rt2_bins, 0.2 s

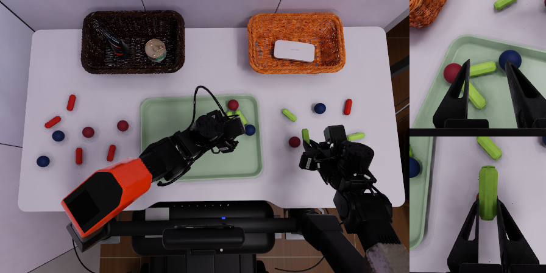R 239 -301 98, 67 19 -72, 12 -98 -15, 17. L 299 -104 104, 43 -75 -50, -90 -37 -23, 36. Camera 145 -2 874, 15 -1 -99, -2 -100 0

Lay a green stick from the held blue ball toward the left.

0 128 163 134 171 160 175 255 120 120 134 139 101 66 157
